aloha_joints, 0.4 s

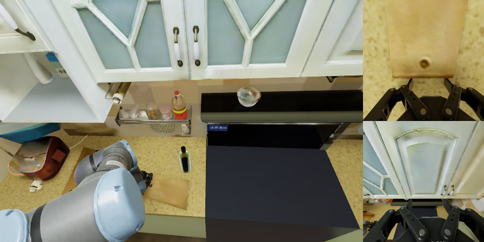R joints -117 -60 -128 -29 113 -17, 370 -528 1194, 84 1 -55, 1 -100 0, 87. L joints -57 -223 -37 -10 90 129, 477 450 3, 0 0 -100, -99 12 0, 88. Camera -2 -1 1292, 64 14 -76, 9 -99 -11
[-0.997, -3.893, -0.640, -0.178, 1.568, 2.256, 1.00, -2.046, -1.040, -2.235, -0.510, 1.969, -0.289, 1.00]

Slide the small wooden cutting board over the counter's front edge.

[-1.040, -3.879, -0.711, -0.119, 1.568, 2.212, 1.00, -2.046, -1.040, -2.235, -0.510, 1.969, -0.289, 1.00]
